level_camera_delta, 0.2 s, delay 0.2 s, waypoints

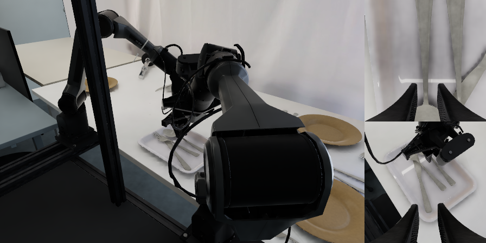R 25 288 561, -15 75 65, 97 -1 23, 20. L -3 471 749, 3 100 -5, -67 -2 -74, 22. Camera 510, 0 49 87, 100 0 0

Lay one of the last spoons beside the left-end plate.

R500499500500501500500 L502514499500499499499
